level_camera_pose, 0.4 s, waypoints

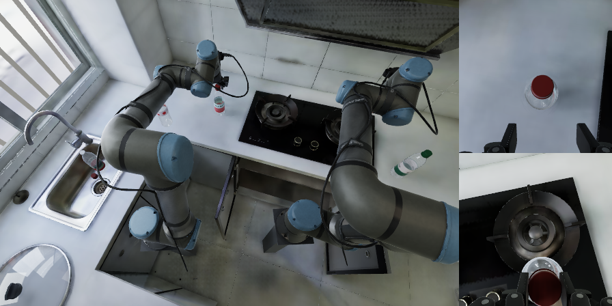R 590 747 626, 18 93 32, 87 0 -49, 33. L -84 803 826, 4 93 38, 99 0 -11, 61. Camera 1075, -2 87 49, 100 2 0
R648687407518593532587500451033 L479701456504593538599500489061

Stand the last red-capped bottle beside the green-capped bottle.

R689687398523593529578500437000 L479701456504593538599500489060
